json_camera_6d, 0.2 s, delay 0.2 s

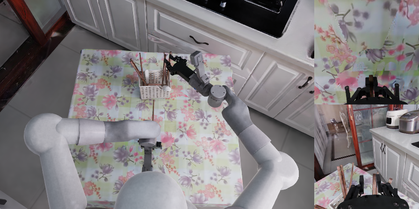R 53 -191 1127, -69 -62 36, 72 -61 34, 24. L -24 195 1193, 4 36 93, -100 -1 5, 7. Camera 1243, 1 -40 -92
{"right": {"position": [0.053, -0.191, 1.127], "rotation": [-0.007, -0.492, -0.870, 0.721, -0.606, 0.337], "gripper": 0.024}, "left": {"position": [-0.024, 0.195, 1.193], "rotation": [-0.026, 0.931, -0.364, -0.999, -0.009, 0.049], "gripper": 0.007}}

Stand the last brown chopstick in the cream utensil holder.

{"right": {"position": [0.066, -0.187, 1.117], "rotation": [-0.022, -0.501, -0.865, 0.715, -0.613, 0.336], "gripper": 0.025}, "left": {"position": [-0.015, 0.181, 1.145], "rotation": [0.089, 0.909, -0.408, -0.989, 0.128, 0.070], "gripper": 0.000}}
